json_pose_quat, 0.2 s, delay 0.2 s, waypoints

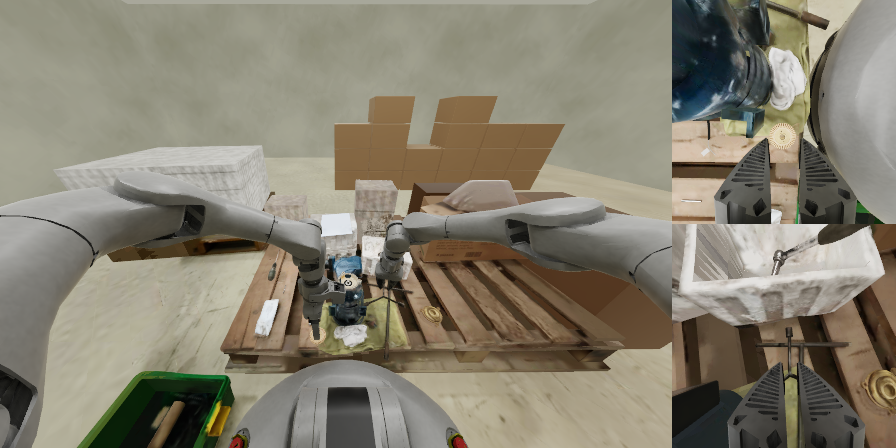R 611 -186 61, 25 -6 -97, -23 -97 0, 23. L 429 92 60, 0 0 -100, -100 -4 0, 55. Base. Camera 36 26 707, 87 0 -50, 0 -100 0
{"right": {"position": [0.611, -0.186, 0.061], "rotation": [0.015, 0.985, -0.113, 0.129], "gripper": 0.023}, "left": {"position": [0.429, 0.092, 0.060], "rotation": [0.001, 0.720, -0.694, -0.001], "gripper": 0.055}, "base": [0.000, 0.000, 0.000]}

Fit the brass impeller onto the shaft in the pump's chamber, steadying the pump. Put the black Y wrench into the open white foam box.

{"right": {"position": [0.615, -0.186, 0.050], "rotation": [0.013, 0.986, -0.112, 0.125]}, "left": {"position": [0.433, 0.091, 0.046], "rotation": [0.002, 0.722, -0.692, -0.006], "gripper": 0.043}, "base": [0.000, 0.000, 0.001]}
